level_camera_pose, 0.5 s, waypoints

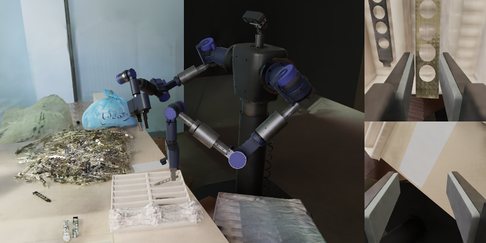R -205 704 1837, 23 83 -50, -66 52 55, 38. L -41 815 1495, 2 100 1, -16 0 99, 19. Camera 879, 0 34 94, 100 0 0
R449676709523583450434552555038 L490704624502600501484500599019

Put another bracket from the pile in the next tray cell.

R449676709523583450434552555037 L490708624502600501484500599018
